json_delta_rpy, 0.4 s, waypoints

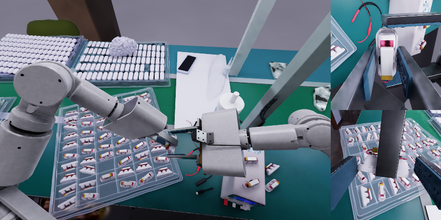R 420 47 211, 13 86 -49, 99 -10 9, 66. L 423 58 209, -13 -70 -70, -13 -69 71, 22. Camera 254 66 635, 56 1 -83, 1 -100 -1

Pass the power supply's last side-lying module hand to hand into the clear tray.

{"right": {"position": {"x": -2.7, "y": -6.0, "z": 4.9}, "rotation": {"roll": 0.1, "pitch": -0.1, "yaw": 0.1}, "grip": 0.83}, "left": {"position": {"x": 1.4, "y": 6.9, "z": 6.5}, "rotation": {"roll": 0.0, "pitch": -0.1, "yaw": 0.0}, "grip": 0.04}}
